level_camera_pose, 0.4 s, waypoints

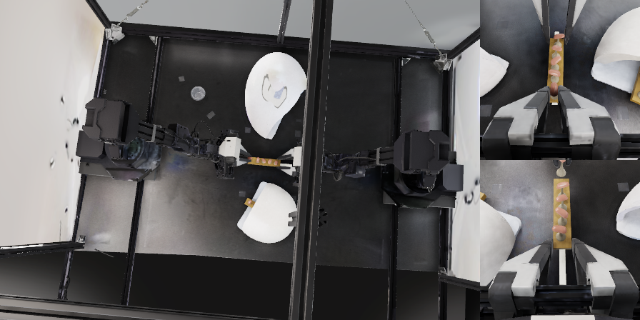R 115 1450 205, -80 60 9, 10 -2 99, 23. L 11 1417 216, 77 63 -7, -8 -1 -100, 8. Camera 1488, -1 99 15, 100 1 0
R529862301420560509510498599023 L503854304577563493492499400008

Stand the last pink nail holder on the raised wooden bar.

R529862301420560509510498599000 L504856304577563493492499400000
